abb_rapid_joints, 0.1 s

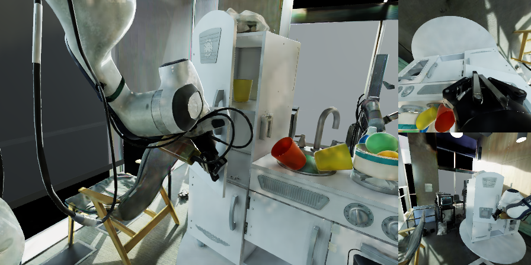R joints -2 -9 -9 -148 -24 162 30, 525 -94 -30, 39 -16 -91, 36 93 -2, 2. Camera -49 -356 265, 85 47 -25, 49 -87 4
MoveAbsJ [-1.9,-9.2,-9.2,-147.6,-24.1,162.2,30.3], vmax, fine, tool0;
g_MoveTo 1.5;

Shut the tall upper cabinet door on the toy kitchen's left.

MoveAbsJ [0.6,-2.4,-13.0,-141.5,-12.8,164.6,16.4], vmax, fine, tool0;
g_MoveTo 1.0;
